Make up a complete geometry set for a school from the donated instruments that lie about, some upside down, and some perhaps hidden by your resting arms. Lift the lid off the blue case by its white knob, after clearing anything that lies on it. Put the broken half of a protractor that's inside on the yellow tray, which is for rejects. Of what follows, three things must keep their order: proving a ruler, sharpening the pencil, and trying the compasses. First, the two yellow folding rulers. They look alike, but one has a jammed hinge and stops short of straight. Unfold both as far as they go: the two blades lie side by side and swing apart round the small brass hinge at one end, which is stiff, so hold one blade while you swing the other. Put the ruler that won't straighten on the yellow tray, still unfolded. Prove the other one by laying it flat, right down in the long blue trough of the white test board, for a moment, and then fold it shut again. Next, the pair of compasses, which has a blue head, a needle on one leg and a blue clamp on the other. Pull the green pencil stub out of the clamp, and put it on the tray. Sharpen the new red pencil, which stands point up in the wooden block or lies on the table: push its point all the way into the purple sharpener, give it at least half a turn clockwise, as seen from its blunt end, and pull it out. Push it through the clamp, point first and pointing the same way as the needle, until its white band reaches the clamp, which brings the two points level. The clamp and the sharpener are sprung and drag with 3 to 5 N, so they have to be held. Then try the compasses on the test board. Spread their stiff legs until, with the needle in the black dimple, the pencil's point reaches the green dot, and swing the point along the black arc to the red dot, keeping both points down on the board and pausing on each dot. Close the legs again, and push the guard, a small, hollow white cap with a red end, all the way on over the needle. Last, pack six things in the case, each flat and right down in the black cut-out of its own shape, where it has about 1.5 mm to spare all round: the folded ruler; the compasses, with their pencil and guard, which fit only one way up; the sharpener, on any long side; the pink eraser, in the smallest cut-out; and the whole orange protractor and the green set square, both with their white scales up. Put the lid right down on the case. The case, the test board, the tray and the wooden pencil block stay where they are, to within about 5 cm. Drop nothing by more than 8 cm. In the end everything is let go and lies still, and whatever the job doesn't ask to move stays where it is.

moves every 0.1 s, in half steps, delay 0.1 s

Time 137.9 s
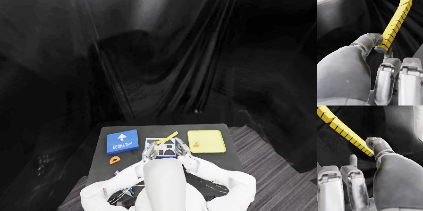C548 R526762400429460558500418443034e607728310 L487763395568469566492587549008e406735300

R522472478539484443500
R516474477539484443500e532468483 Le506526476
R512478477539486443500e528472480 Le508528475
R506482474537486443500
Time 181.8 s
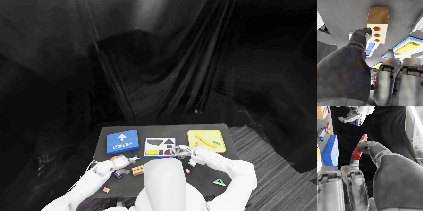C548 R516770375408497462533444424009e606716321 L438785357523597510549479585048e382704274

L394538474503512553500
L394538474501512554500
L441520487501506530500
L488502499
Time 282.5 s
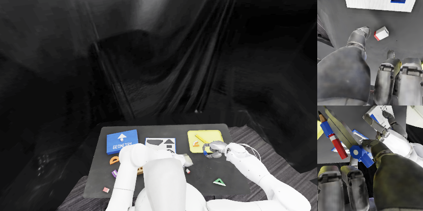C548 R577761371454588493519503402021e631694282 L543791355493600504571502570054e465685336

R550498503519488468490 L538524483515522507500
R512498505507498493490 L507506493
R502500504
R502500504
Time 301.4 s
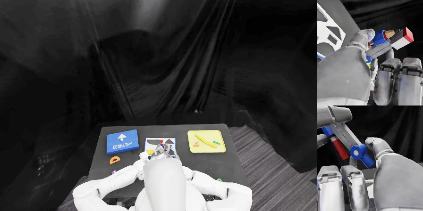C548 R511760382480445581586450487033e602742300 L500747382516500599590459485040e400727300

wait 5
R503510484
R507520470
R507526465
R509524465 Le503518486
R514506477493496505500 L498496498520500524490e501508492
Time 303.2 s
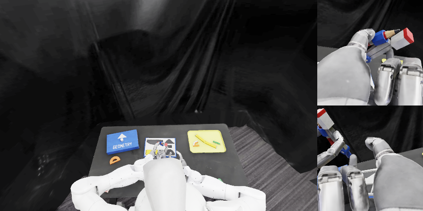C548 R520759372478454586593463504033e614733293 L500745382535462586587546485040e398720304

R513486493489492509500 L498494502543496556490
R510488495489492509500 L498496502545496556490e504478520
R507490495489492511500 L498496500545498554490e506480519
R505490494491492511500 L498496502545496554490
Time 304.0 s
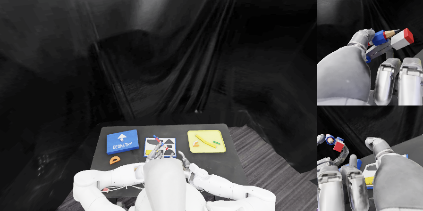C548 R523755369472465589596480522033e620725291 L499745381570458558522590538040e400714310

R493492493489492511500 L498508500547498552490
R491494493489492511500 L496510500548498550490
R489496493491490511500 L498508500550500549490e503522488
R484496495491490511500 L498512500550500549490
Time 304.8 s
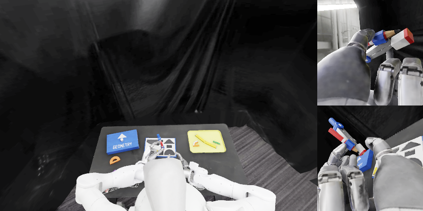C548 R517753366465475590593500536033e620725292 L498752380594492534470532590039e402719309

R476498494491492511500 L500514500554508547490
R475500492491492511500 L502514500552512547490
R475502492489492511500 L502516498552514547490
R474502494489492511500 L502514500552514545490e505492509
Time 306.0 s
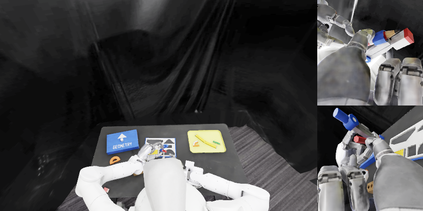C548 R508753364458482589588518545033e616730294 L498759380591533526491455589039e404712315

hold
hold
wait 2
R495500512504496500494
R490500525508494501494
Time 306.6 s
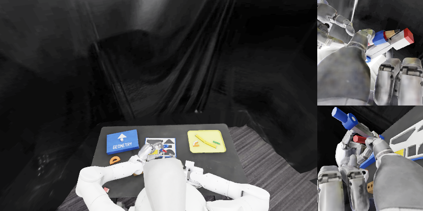C548 R508753365457482589587518546033e616730295 L498759380591532526491454588039e404712315

R488496527504496500500
R486494527
R490494521
R493496513
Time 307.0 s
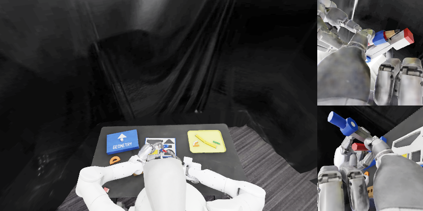C548 R505753370455480587586517548030e613732298 L498759380591532526491454588039e404712315

R495498510
R497498506
Re495510493
Re497510494
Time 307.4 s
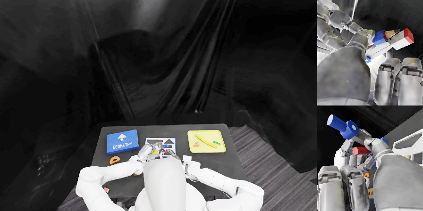C548 R504752372455480587586517548030e612732299 L498759380591532526491454588039e404712315

hold
hold
hold
hold
R500500500500500500471
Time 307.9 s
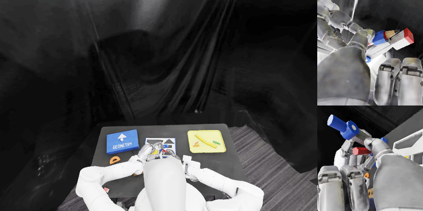C548 R504752372455480587586517548030e611733298 L498759380591532526491454588039e404712315

R500500500500500500471
R500500500500500500493
R500502500500500500493
R500500500500500500493
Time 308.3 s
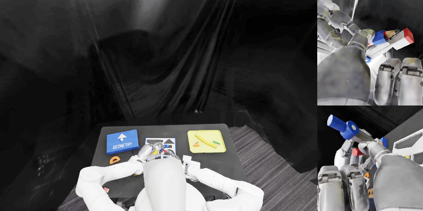C548 R504752372455480587586517548009e611733298 L498759380591532526491454588039e404712315

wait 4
R500502502
R500504504
R500502502
hold
hold
hold
R500500500502502500519
R500500500502502500519
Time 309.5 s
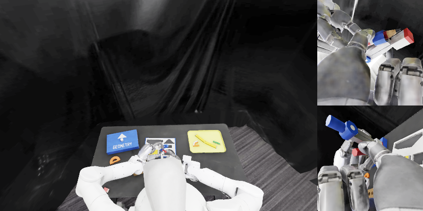C548 R504752372455479587586517548010e611734298 L498759380591532526491454588039e404712315

R498500500500500500511
hold
hold
hold
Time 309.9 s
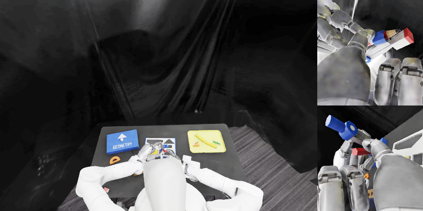C548 R504752372456479587586516548022e611733298 L498759380591532526491454588039e404712315

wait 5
R507504485
R515508469
R519510464
R520510462 Le492522481
R512506479 L483528533490498527490e490490495
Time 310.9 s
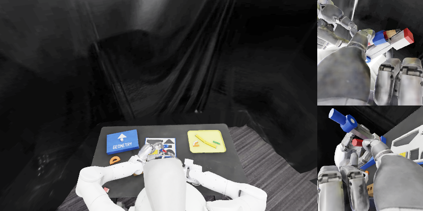C548 R507754366456479587586516548022e614732295 L498759380591532526491454588039e404711316

R502502496 L462558565479496556490
R500498502 L461552579480496564490
L463554575480494564490
R500498502 L465556573480494562490
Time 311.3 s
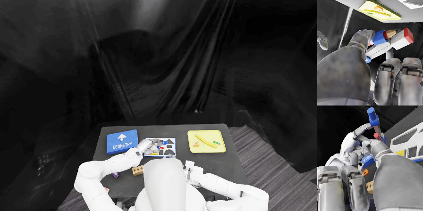C548 R508754364456479587586516548022e615731294 L491770393570568521504467594039e406703320

R498500502 L465556573480496562490
R498500504e497510492 L467558573478496564490
Re497510492 L469558574478496564490
L472558564481498557490
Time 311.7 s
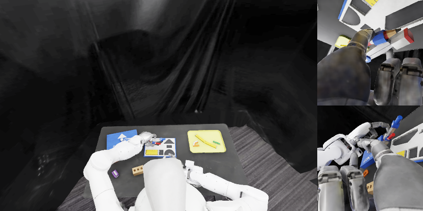C548 R508754365456479587586516548022e615732293 L482783409529595509511488599039e420696330

R500500502 L477558556483498551490
L492562527489498529490
R498500502 L504564502495500510490
L500544496
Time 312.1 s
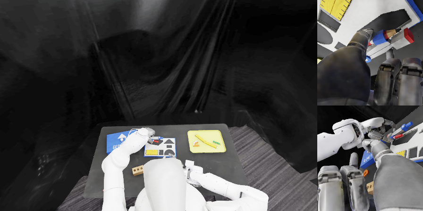C548 R508754365456479587586516548022e615732293 L478794420501600500511500599039e438702336

L501518494
L498508496
L498508496
L499510494
L499510494
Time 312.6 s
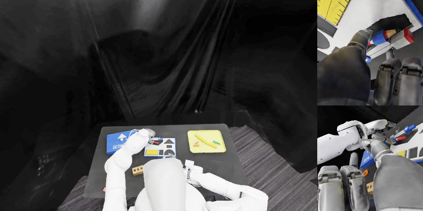C548 R507754365456479587586516548022e614733293 L478797420500600499511501599039e441705335

L498506498
hold
hold
hold
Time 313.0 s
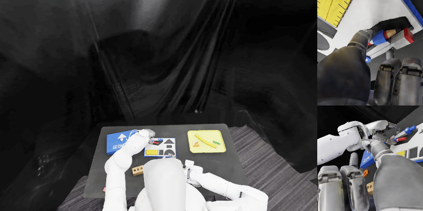C548 R507754365456479587586516548022e614733293 L478798419500600499511501599039e441706335

hold
L498504498
L498506498
L498506498
L498506500500498498490
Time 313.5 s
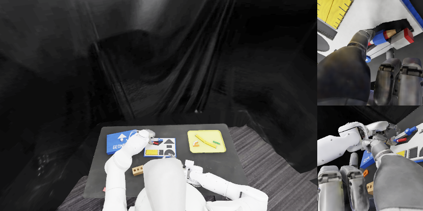C548 R507754365456479587586516548022e614733293 L477799419499600499511501599039e441706335

L498506500
L500506500
L500506500
L502504500
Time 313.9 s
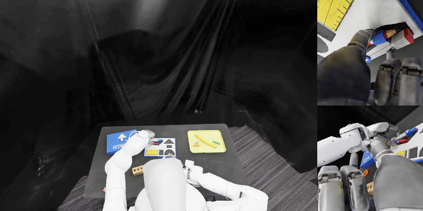C548 R507754365456479587586516548022e614733293 L477800418500600499510501599039e441708335

L502504500
L502506500
hold
hold
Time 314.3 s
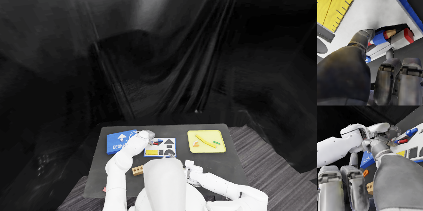C548 R507754365456479587586516548022e614733293 L477801419500600499510501599039e441708335

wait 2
L500500500500500500514
L500500500500500500512
L502500500500500500509
hold
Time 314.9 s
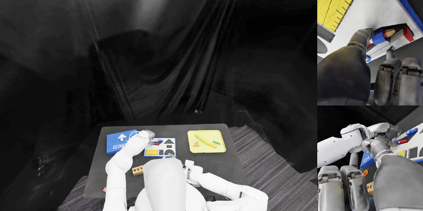C548 R507754365456479587586516548022e614733293 L477801419500600499510501599044e441708335

hold
hold
L500486498500500500514
L500472498500500500514
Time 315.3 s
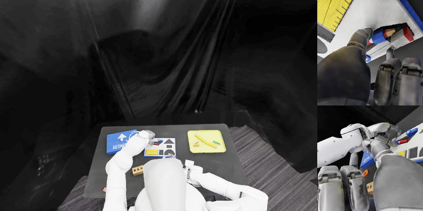C548 R507754365456479587586516548022e614733293 L477801418500600499510501599048e440707335

L477458484502494496507
L459454464503488492500
L429470445505478488500
L414490424505472486500
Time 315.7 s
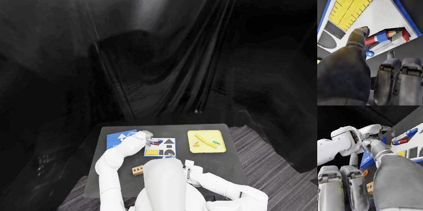C548 R507754365456479587586516548022e614733293 L472794412504600500504500600058e428698332

L405496419505470484500
L407496419505472484500
L407496417505472484500e416476432
L409496419505470484500e424480427
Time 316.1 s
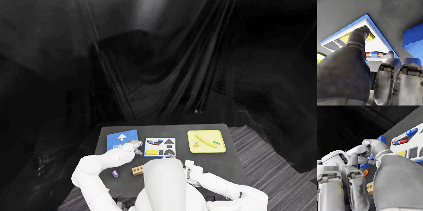C548 R507754365456479587586516548022e614733293 L453793394516599506483497598058e405693319

L411496420505470484500
L409496417507472485500
L409498417507470485500
L411498418505470484500
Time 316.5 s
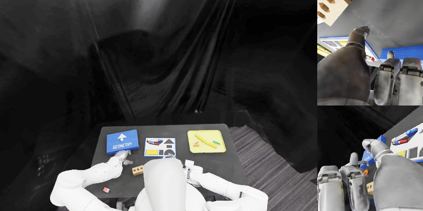C548 R507754365456479587586516548022e614733293 L434793375525596514461496592058e390691300

L411496418505472484500
L411498418505472484500
L411498418506470482500e482536340
L411498416506470482500
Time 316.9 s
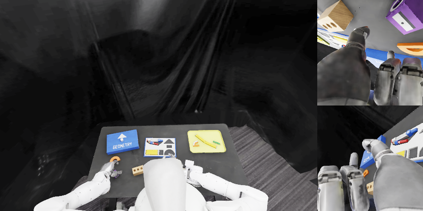C548 R507754365456479587586516548022e614733293 L415792357533591524442499582058e381695273

L445502447503484492500
L489500489e510530453
Le507526470
L499494508
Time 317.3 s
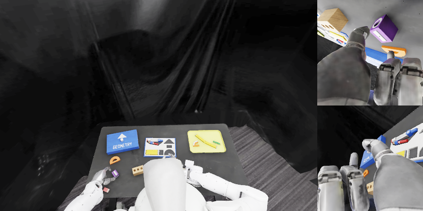C548 R507754365456479587586516548022e614733293 L406793348535589529435501576058e381700254

hold
hold
hold
hold
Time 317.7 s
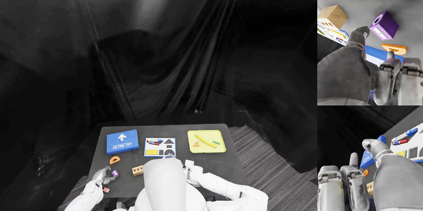C548 R507754365456479587586516548022e614733293 L405792349535589530435500576058e382701253

hold
hold
L508512505500498500500
L517524510500496500500
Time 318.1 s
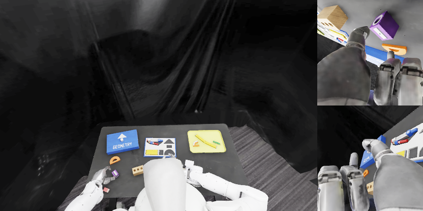C548 R507754365456479587586516548022e614733293 L406793349535589530434501575058e382700255

L515526511
L511526511
L509520509
L508516505
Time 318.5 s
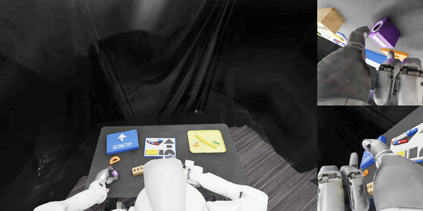C548 R507754365456479587586516548022e614733293 L408798351534589531433500574058e381694273

L504510502
L504506500
hold
Le499506492
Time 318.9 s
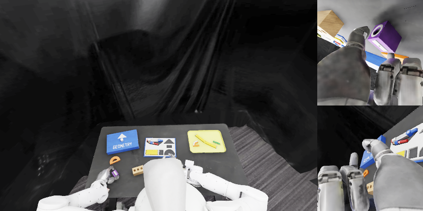C548 R507754365456479587586516548022e614733293 L409800351534589530433501575058e381694278

Le499506492
hold
hold
hold
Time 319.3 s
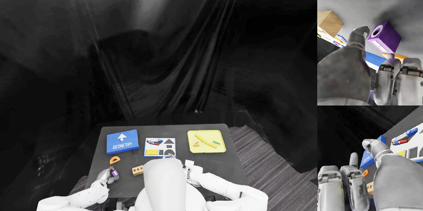C548 R507754365456479587586516548022e614733293 L409800351534589530433501574058e381694278

hold
L500500500500500500460
L500500500500500500460
L500500500500500500462
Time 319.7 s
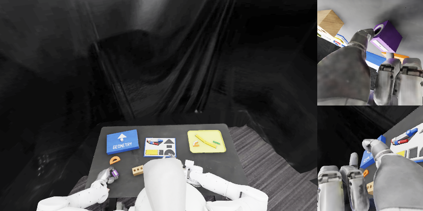C548 R507754365456479587586516548022e614733293 L410800352534589530433500574041e381694278

L500500500500500500462
L500500500500500500462
L500500500
hold
L500500500
L500500500
L498486500
L498472500
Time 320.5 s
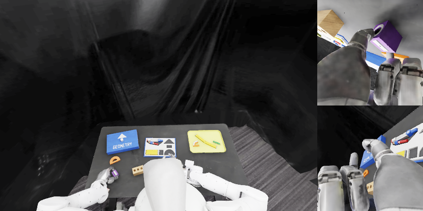C548 R507754365456479587586516548022e614733293 L409800351534589530433501575041e381694277

L518456520501504506490
L537446537501510510490
L563460558503520512490
L588480574503528514490
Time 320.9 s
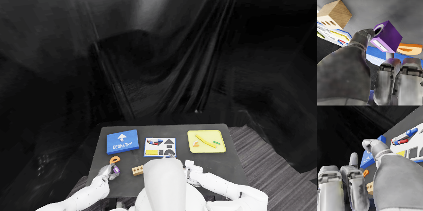C548 R507754365456479587586516548022e614733293 L415791357531591528438497578041e381693273

L604490574501532512490
L606494568501530508490
L607496562502528504490
L609498558502528500490
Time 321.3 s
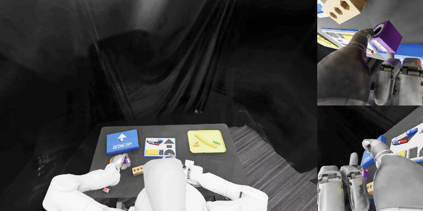C548 R507754365456479587586516548022e614733293 L437788372530593523457492590041e390687300

L614500552500528498490e563500586
L616500549500526496490e567504578
L618500545501526494490
L617502539501526492490
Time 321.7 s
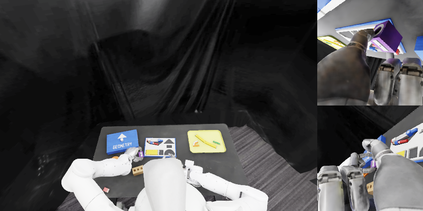C548 R507754365456479587586516548022e614733293 L461788384535592517476492597041e402688317

L619500535499526490490
L622500533497524488490
L612504528493524491490
L602506521486524497490
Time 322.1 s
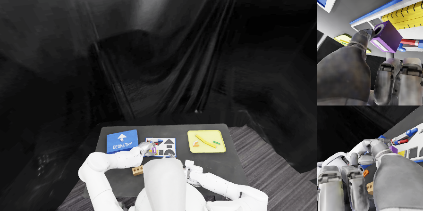C548 R507754365456479587586516548023e614733293 L486789392544589508494494600041e415694327

L563526512490514499490e558522527
L526546502496506498490e541530516
L508530499
L504506498
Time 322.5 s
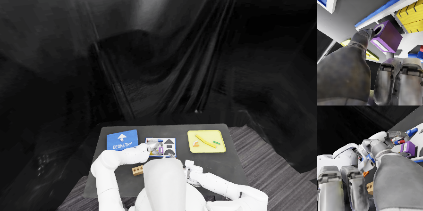C548 R507754365456479587586516548023e614733293 L497795394546589498503501600041e426700332

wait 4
L498502500
L498506502502500500490
L498508502
L500508500502498500490
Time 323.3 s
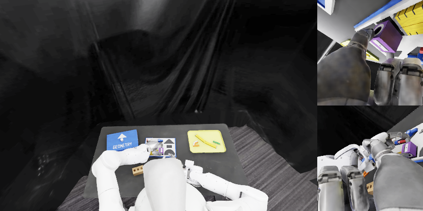C548 R507754365456479587586516548023e614733293 L497796394546589499503500600041e426701332

L500506500
L500506498
L500506498
L500504500
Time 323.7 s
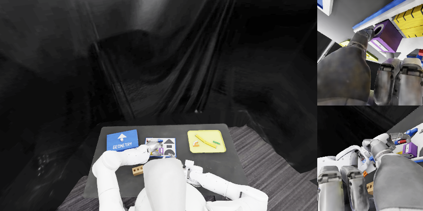C548 R507754365456479587586516548023e614733293 L497797394546589500502499600041e427702332

L500504500
L500506498
L500506500
L500504500
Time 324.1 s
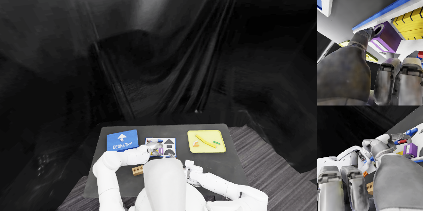C548 R507754365456479587586516548023e614733293 L497798394546589500502499600041e427702332

hold
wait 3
L500500500500500500514
L500500500500500500513
L500500500500500500510
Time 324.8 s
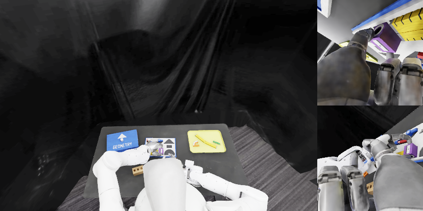C548 R507754365456479587586516548023e614733293 L497798394546589500502499600041e427703332

hold
hold
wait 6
L500486500
L500470500
